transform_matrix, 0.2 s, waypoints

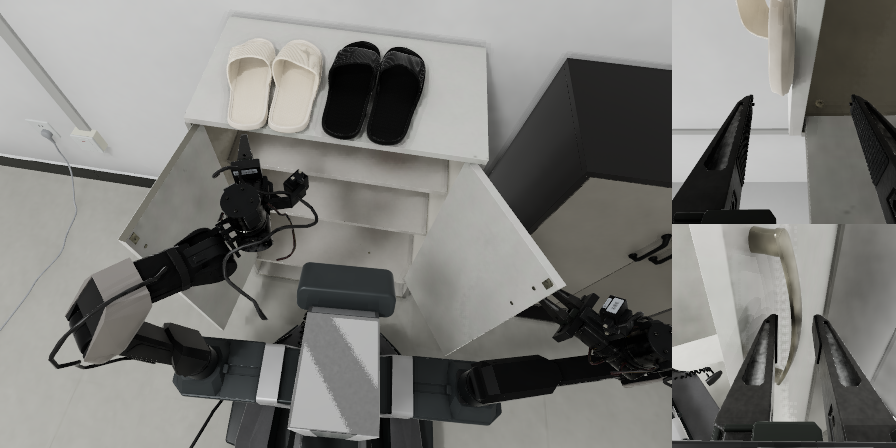R 147 -369 -119, 64 77 0, 77 -64 1, 22. L 328 205 -2, 97 26 0, -1 0 -100, 56. Camera -113 10 576, 46 3 -89, 9 -100 2
right matrix: -0.006 0.769 0.640 0.147 0.009 -0.639 0.769 -0.369 1.000 0.010 -0.003 -0.119; gripper: 0.022
left matrix: 0.255 -0.005 0.967 0.328 -0.967 0.004 0.255 0.205 -0.005 -1.000 -0.004 -0.002; gripper: 0.056

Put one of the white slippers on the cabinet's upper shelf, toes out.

right matrix: -0.005 0.763 0.647 0.147 0.007 -0.647 0.763 -0.371 1.000 0.008 -0.002 -0.119; gripper: 0.024
left matrix: 0.255 -0.006 0.967 0.328 -0.967 0.005 0.255 0.205 -0.006 -1.000 -0.005 -0.003; gripper: 0.057
